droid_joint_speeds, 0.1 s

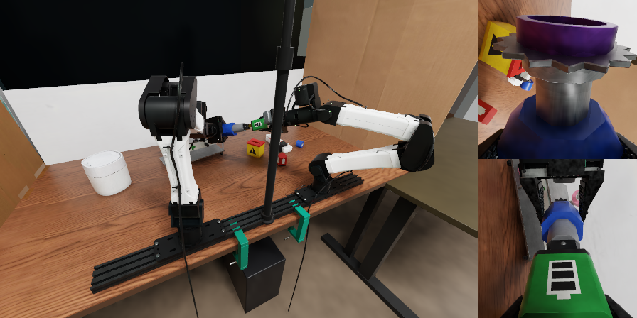R joints 26 28 31 -21 -13 -73, 213 -104 263, 73 60 -33, 46 -8 88, 40. L joints -24 86 43 20 33 -98, 348 -3 205, 49 -80 -34, 46 -9 88, 54. Camera -386 284 528, 77 -37 -51, -43 -90 0

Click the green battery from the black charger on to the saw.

[0.03, 0.04, -0.03, 0.09, 0.02, 0.01, 0.72, 0.00, 0.00, 0.00, 0.00, 0.00, 0.00, 0.56]
